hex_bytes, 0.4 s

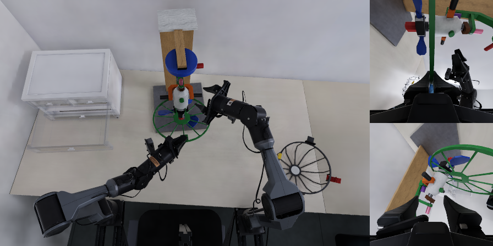R 79 740 397, -61 57 55, -47 30 -83, 59. L 9 819 264, 70 18 69, 0 -97 26, 5. Camera 1088, 2 93 37, 100 -2 0

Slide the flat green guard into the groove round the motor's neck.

80080080080080080066385C80184D800800800FFF
